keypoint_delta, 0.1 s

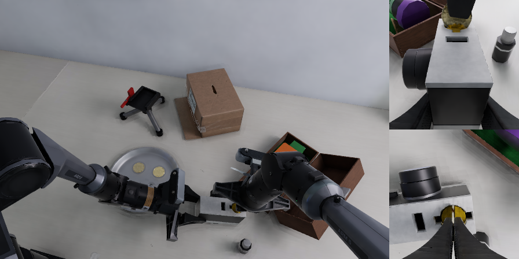R 107 593 226, -18 98 9, 97 20 -17, 1. L 14 640 231, 87 49 -3, -4 0 -100, 42. Camera 688, 0 80 60, 100 0 0

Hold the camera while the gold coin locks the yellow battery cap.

R503490498506502499497500502 L500500500501500542498500458
